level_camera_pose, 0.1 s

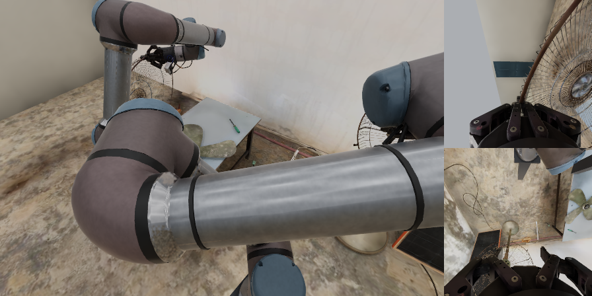R 425 346 322, 31 89 32, -70 -1 71, 88. L -410 467 1101, -99 9 -6, 9 100 0, 4. Camera 1580, 0 72 69, 100 0 0
R606586330531589532430499571088 L398617525401509494509600500004

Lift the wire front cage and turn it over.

L401618524400507494507600500000
